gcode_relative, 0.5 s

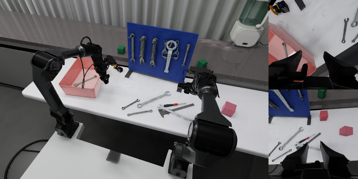R 300 -289 202, 57 1 -82, 1 -100 0, 36. L 314 222 138, 15 -5 -99, -66 -75 -7, 70. Camera -303 -180 765, 66 22 -72, 32 -95 0

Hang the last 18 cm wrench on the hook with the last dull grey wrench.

T1 G91 G1 X0.0 Y0.0 Z0.0 A0.0 B0.0 C0.0 S36.7
T2 G91 G1 X47.6 Y134.4 Z3.4 A2.7 B-1.5 C8.8 S70.3
